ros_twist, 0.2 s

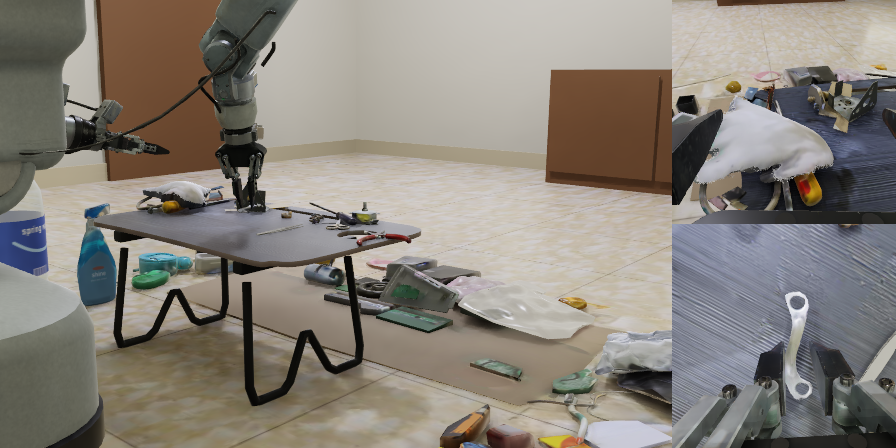R 456 -27 46, 22 13 -97, 53 -85 1, 19. L 428 219 133, 96 -13 -24, -13 -99 0, 101. Camera -505 -1156 295, 72 67 -19, 68 -73 0

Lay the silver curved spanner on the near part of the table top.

right_twist: {linear: {x: -0.046, y: 0.122, z: -0.003}, angular: {x: 0.00, y: -0.02, z: -0.68}}
right_gripper: {position: 0.000}
left_twist: {linear: {x: 0.000, y: 0.000, z: 0.000}, angular: {x: 0.00, y: 0.00, z: 0.00}}
left_gripper: {position: 0.101}
